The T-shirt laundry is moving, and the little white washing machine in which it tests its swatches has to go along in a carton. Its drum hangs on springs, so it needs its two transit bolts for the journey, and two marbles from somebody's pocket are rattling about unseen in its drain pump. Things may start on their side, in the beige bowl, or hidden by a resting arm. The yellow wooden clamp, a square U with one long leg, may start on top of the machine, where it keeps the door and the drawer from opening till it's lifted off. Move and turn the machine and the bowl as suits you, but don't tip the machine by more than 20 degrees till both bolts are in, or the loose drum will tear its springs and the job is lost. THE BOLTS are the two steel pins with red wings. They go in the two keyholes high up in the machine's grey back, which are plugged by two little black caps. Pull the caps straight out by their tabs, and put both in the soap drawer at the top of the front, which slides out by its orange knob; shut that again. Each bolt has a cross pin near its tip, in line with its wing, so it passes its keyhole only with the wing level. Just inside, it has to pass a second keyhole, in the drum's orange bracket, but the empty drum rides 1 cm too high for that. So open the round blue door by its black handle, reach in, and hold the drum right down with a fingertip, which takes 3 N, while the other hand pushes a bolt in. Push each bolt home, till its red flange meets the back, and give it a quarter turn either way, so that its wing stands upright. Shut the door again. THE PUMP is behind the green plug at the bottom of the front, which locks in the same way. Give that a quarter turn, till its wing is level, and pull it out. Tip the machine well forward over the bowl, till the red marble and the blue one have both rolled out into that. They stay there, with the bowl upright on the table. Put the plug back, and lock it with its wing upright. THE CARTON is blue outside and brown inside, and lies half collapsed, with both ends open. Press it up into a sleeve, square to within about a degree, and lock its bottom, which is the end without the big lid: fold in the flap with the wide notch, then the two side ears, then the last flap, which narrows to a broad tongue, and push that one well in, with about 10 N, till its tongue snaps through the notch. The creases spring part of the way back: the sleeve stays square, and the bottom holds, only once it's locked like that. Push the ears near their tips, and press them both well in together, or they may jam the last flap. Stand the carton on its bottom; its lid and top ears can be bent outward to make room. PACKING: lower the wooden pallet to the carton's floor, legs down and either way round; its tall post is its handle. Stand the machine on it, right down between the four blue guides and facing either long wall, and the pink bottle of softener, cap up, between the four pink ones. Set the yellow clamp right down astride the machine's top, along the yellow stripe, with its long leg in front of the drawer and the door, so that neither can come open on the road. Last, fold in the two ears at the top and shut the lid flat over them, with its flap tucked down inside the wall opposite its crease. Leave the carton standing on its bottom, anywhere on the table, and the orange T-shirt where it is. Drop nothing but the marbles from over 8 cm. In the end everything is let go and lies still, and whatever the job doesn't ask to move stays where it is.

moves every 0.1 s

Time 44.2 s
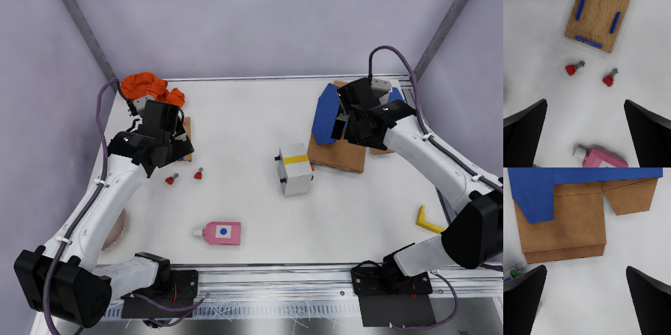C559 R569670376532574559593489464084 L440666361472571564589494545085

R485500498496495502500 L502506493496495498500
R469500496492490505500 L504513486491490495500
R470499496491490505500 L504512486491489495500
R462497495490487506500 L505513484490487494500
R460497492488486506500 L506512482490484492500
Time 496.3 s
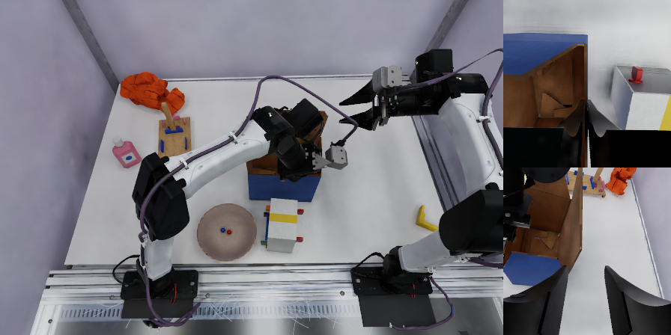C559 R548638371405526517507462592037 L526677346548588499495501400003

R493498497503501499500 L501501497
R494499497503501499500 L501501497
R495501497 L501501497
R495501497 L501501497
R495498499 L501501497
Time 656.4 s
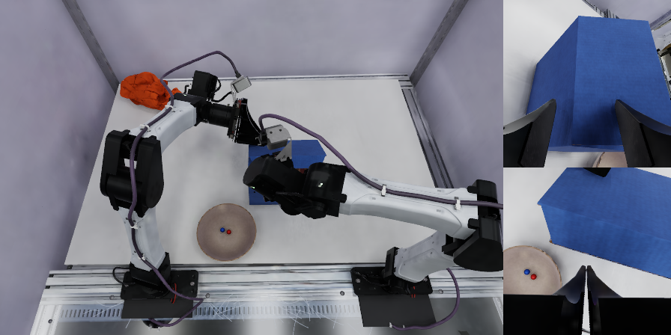C559 R506664341478563575596499529000 L504665372598516488501436423065

R502499501
hold
R501502501 L500500498
R501503501 L500500498
R500503501 L500500498
R500503501
R500503501 L500497500500499499500
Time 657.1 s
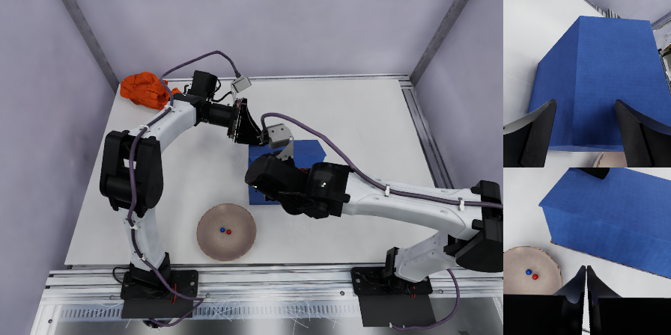C559 R506663341477562575596500529000 L504665372598517488502436423065

R500503500 L501495502502497498500
R501503500 L500495500501496498500
R501503501 L499495498500496498500
R502503504 L498496497499496499500
R502503506 L498498497498496499500
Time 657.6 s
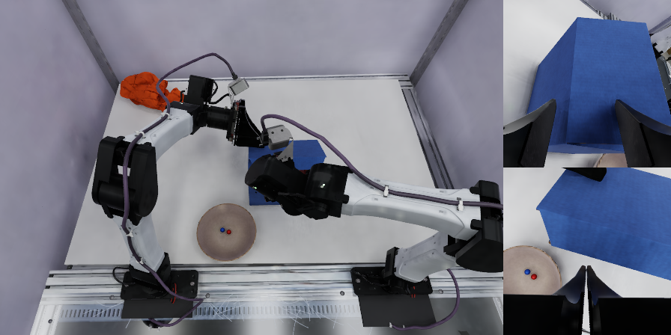C559 R506664341477562575596500529000 L504665370598516492504438422065

R502503507 L498500496498496500500
R502502508 L498502495497497501500
R502501507 L498502497497497501500
R501500506 L499502499497498501500
R500500506 L499502500497499500500
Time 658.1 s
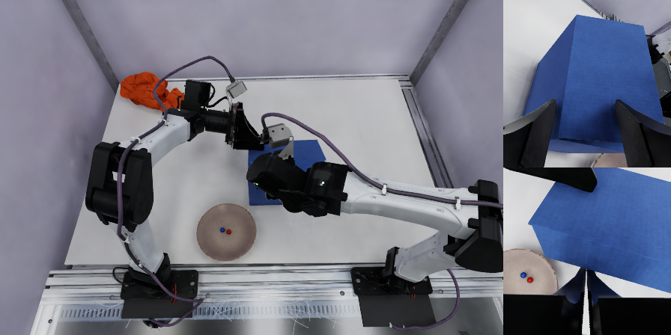C559 R507666343478563575596499529000 L503665369599516495507438421065

R501500507 L500502500496500500500
R501501509 L500502499496500500500
R502501510 L500502499496500500500
R502501511 L500502499496500500500
R502500512 L500502499496500500500
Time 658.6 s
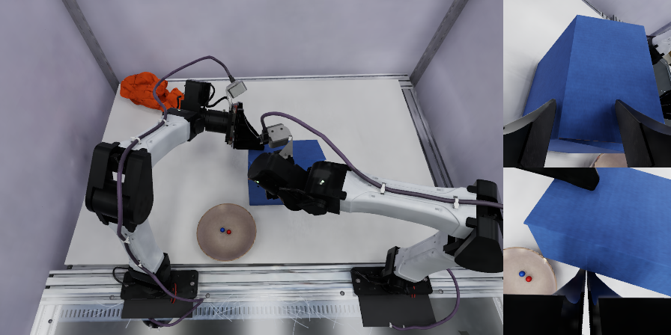C559 R507667344476564573595500531000 L503665369599517496507438422065

R503499513 L500502499497500500500
R503499514 L500502499
R503498515 L500502499
R503498515 L500502499
R504498516502502500500 L500502499
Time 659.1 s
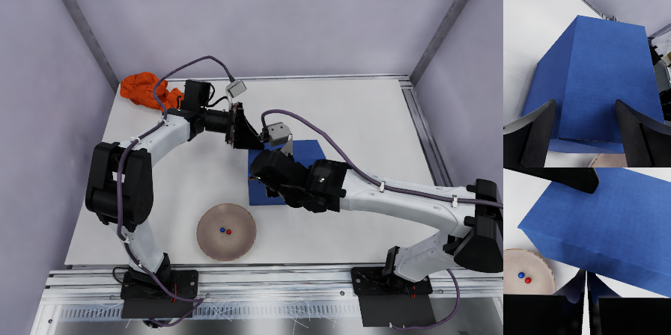C559 R507668345475564572595501532000 L503665369599517496508437423065

R504498517503502500500 L500502499
R504498516503502499500 L500502499
R504497515504503499500 L500502499
R504497514504503499500 L500503499
R504497514503503499500 L500502499
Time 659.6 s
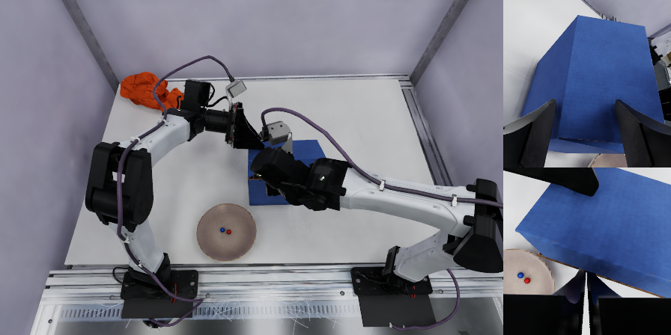C559 R507669346474565572594501533000 L503665369599517496508437423065

R504497514503504500500 L500502499
R504497514503504500500 L500502499
R504497513503504500500 L500502499
R504497513503504500500 L500502499
R504497513503504500500 L500502499
R504497513503504500500 L500502499
R504497513503504500500 L500502499
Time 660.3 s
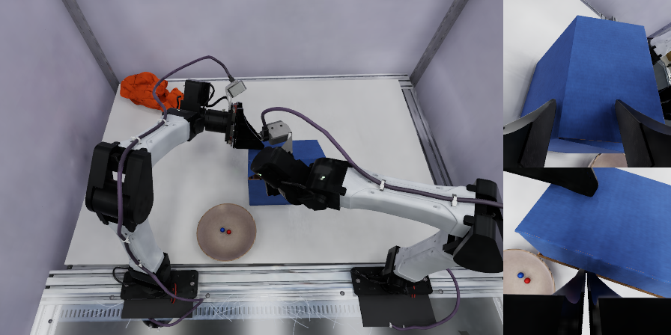C559 R507669346474565572594501533000 L503665369599516496507436423065

R504497513504504500500 L500502499
R504497512504504499500 L500502499
R503497511504503499500 L501502499
R502497507503502499500 L501502499
R502496505503502499500 L500502499
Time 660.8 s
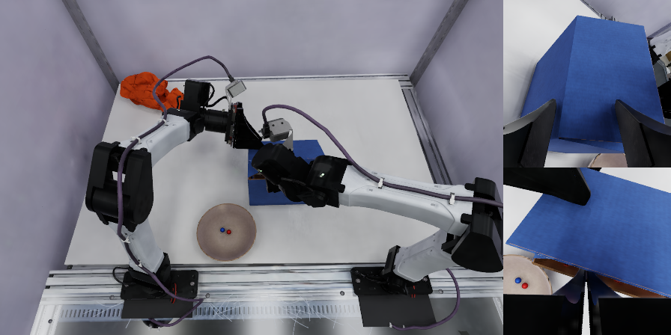C559 R507669349475564573595500532000 L503664369599516496507436423065

R502496504503502500500
R502496503
R501496502
R500497501
R499498500
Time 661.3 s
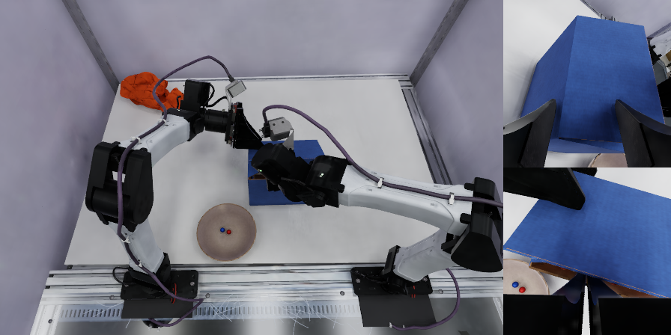C559 R508668350477563574595499530000 L503664369599516496507436423065

R499498499
R499498499
R499498499
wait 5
R499498498 L500502499502500500500
R499498497 L500502499504500500500
R499497496 L500503498505500500500
R499497495 L499503498507500500500
